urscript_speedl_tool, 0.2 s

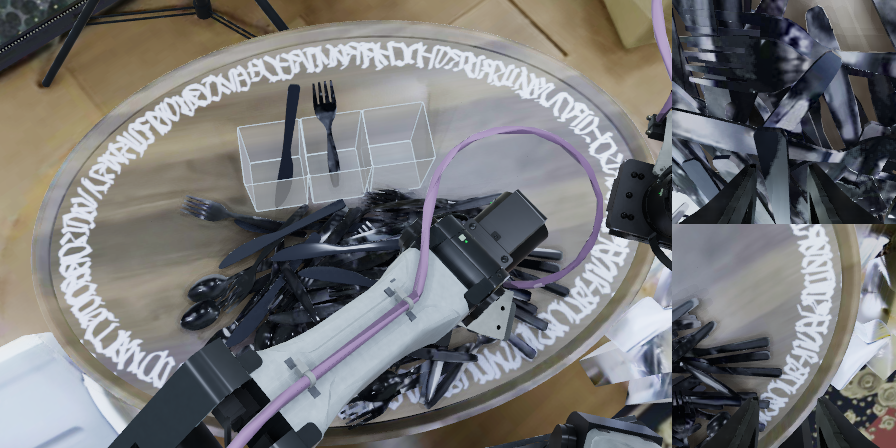R 305 642 228, 6 97 23, 96 0 -28, 29. L 90 748 175, -5 98 19, -25 17 -95, 25. Camera 805, 0 95 33, 100 0 0

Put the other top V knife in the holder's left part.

speedl(in_tool([0.000, 0.000, 0.000, 0.00, 0.00, 0.00]), a=5) # right
rq_move(171) # right
speedl(in_tool([0.000, 0.002, 0.004, -0.01, -0.03, 0.00]), a=5) # left
rq_move(182) # left
